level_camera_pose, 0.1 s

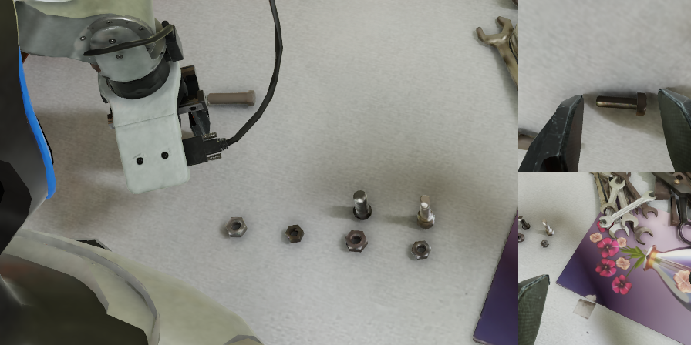R 136 508 190, -4 58 81, 100 2 3, 82. L -194 687 438, 0 100 0, -99 0 -15, 41. Camera 701, -15 85 50, 98 17 0
R534627298496558581600502503082 L451672359500600500401500485041

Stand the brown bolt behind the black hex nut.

L451667360500600500401500484041
